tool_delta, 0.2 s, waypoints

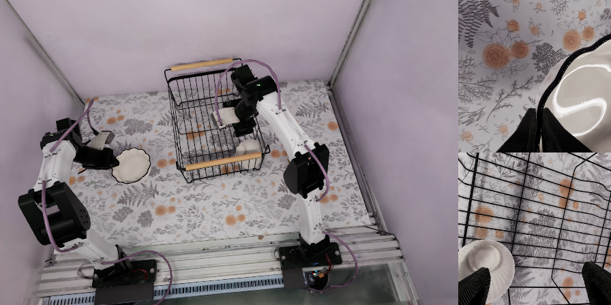R -3 788 546, -39 91 14, -38 -30 88, 75. L -415 870 445, 33 91 25, 94 -29 -16, 6. Camera 1000, -1 87 49, 100 2 0

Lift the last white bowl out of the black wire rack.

R481446545537514527501 L494479535505501504494
